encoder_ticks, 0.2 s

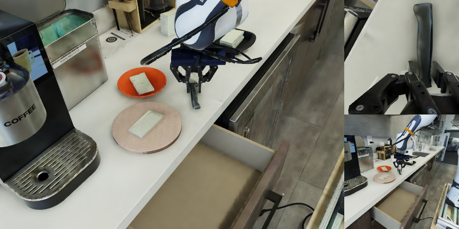R joints 22 13 -23 -133 9 146 46, 524 -12 212, -1 0 -100, 81 58 -1, 30. Camera 108 590 790, 47 -56 -68, -79 -61 -5
2298,2200,1787,539,2147,3709,2570,30

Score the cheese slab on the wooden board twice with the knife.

2306,2124,1775,542,2104,3643,2600,0
